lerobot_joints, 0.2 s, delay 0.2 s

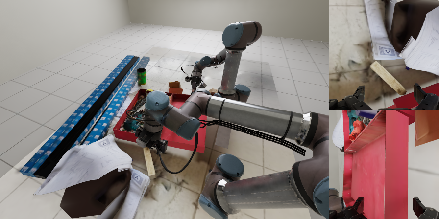R joints 47 -83 130 -87 -59 117, 334 -264 92, -14 83 -55, 2 -55 -83, 87. L joints 81 -117 126 -109 -89 86, 355 401 250, 17 -2 -98, 98 -7 17, 87. Camera 110 769 872, 31 -68 -66, -91 -42 0
{"right_j1.pos": 46.6, "right_j2.pos": -83.3, "right_j3.pos": 130.3, "right_j4.pos": -87.0, "right_j5.pos": -59.1, "right_j6.pos": 117.4, "right_grip.pos": 100, "left_j1.pos": 80.8, "left_j2.pos": -117.2, "left_j3.pos": 126.5, "left_j4.pos": -109.5, "left_j5.pos": -88.9, "left_j6.pos": 85.7, "left_grip.pos": 100}

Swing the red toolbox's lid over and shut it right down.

{"right_j1.pos": 49.0, "right_j2.pos": -82.4, "right_j3.pos": 133.6, "right_j4.pos": -92.1, "right_j5.pos": -57.3, "right_j6.pos": 119.3, "right_grip.pos": 100, "left_j1.pos": 80.8, "left_j2.pos": -117.2, "left_j3.pos": 126.5, "left_j4.pos": -109.5, "left_j5.pos": -88.9, "left_j6.pos": 85.7, "left_grip.pos": 100}
